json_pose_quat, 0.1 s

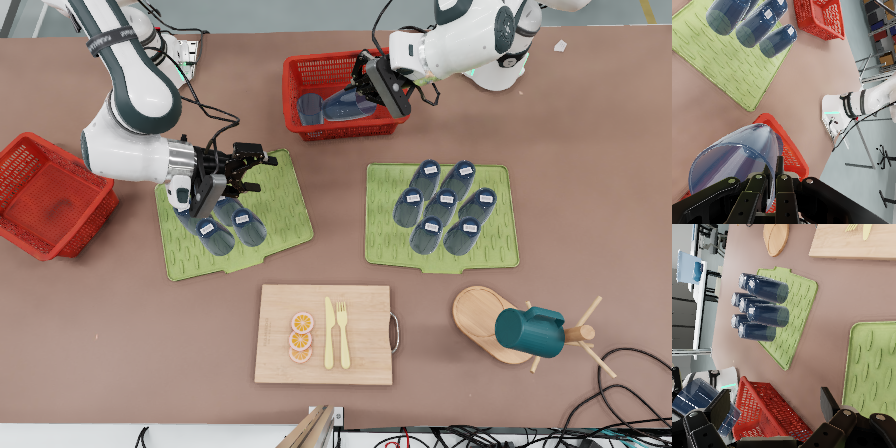R 471 -113 242, -17 78 -60, 29 -55 -79, 90. L 284 74 300, -23 -71 -67, -48 -52 71, 7. Camera 891 64 1040, -35 -3 -93, 0 100 -3
{"right": {"position": [0.471, -0.113, 0.242], "rotation": [0.445, -0.879, -0.170, 0.013], "gripper": 0.090}, "left": {"position": [0.284, 0.074, 0.300], "rotation": [0.407, 0.871, -0.275, -0.005], "gripper": 0.007}}

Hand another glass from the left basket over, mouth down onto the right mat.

{"right": {"position": [0.456, -0.098, 0.266], "rotation": [0.525, -0.839, -0.142, 0.005]}, "left": {"position": [0.305, 0.076, 0.314], "rotation": [0.501, 0.840, -0.210, 0.003], "gripper": 0.000}}
